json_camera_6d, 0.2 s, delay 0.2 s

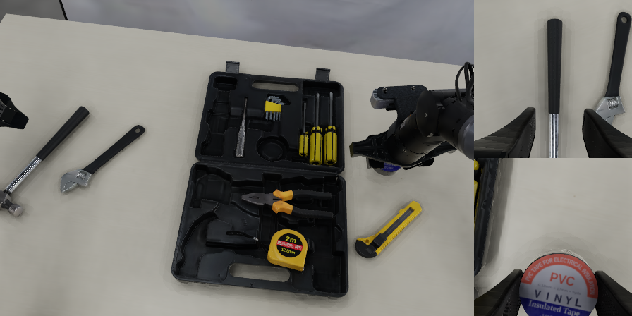R 260 3 781, -2 28 96, 100 -4 3, 52. L -374 -70 746, 34 29 90, 84 33 -42, 37. Camera 715, 0 -53 -85
{"right": {"position": [0.260, 0.003, 0.781], "rotation": [-0.044, -0.960, 0.278, 0.999, -0.037, 0.029], "gripper": 0.052}, "left": {"position": [-0.374, -0.070, 0.746], "rotation": [0.420, -0.898, 0.132, 0.844, 0.332, -0.422], "gripper": 0.037}}

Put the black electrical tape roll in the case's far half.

{"right": {"position": [0.262, -0.007, 0.773], "rotation": [-0.044, -0.967, 0.252, 0.999, -0.039, 0.026], "gripper": 0.011}, "left": {"position": [-0.374, -0.071, 0.746], "rotation": [0.421, -0.898, 0.131, 0.843, 0.333, -0.423], "gripper": 0.038}}
